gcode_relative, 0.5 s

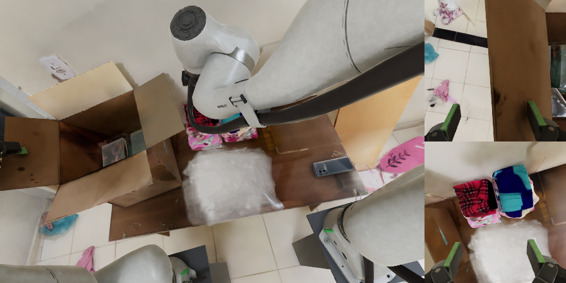R 507 -15 476, 41 -3 -91, -32 -94 -11, 90. L 478 697 476, 39 5 -92, 15 -99 1, 91. Camera -8 2 1003, 51 4 -86, -24 -95 -18

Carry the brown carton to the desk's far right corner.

T1 G91 G1 X9.9 Y117.0 Z3.8 A-3.5 B-2.5 C10.8 S89.7
T2 G91 G1 X-0.9 Y-9.7 Z-20.9 A0.2 B-0.1 C0.1 S90.4
